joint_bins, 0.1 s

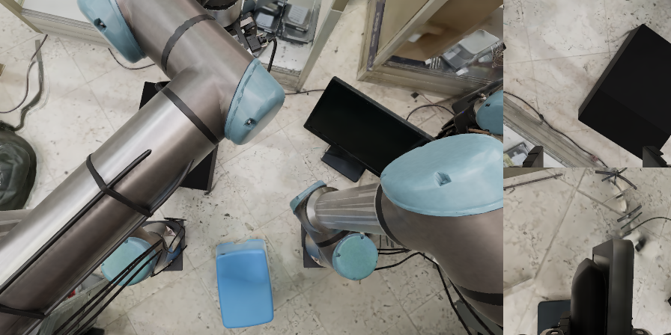R joints 34 -84 113 -105 -101 -110, 301 -585 318, -29 10 -95, -78 55 30, 44. L joints 44 -92 89 -87 -84 -70, 447 49 548, 8 7 -99, -41 91 3, 88. Camera 149 1 1056, 12 -4 -99, -1 -100 3

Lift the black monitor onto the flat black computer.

128 128 128 128 128 128 14 128 128 128 128 128 127 255
